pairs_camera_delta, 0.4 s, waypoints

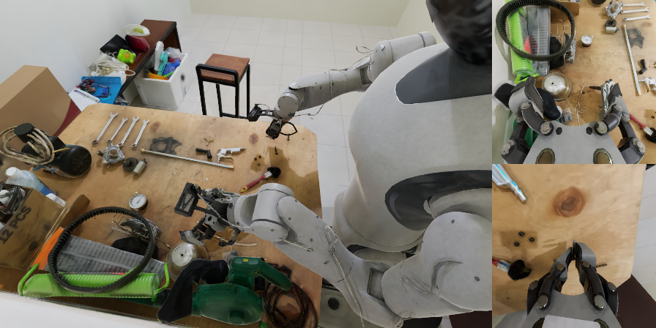R 109 -123 1024, -24 47 85, 42 -74 52, 5. L -141 137 617, -80 16 57, 24 -80 55, 120. Camera 812, 0 -57 -82

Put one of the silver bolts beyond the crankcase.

R: position x=+0 y=-5 z=-4 rotation rx=+0.1 ry=+0.2 rz=-0.4 grip=-5 | L: position x=+1 y=+0 z=+1 rotation rx=-0.3 ry=+0.0 rz=+0.2 grip=+1
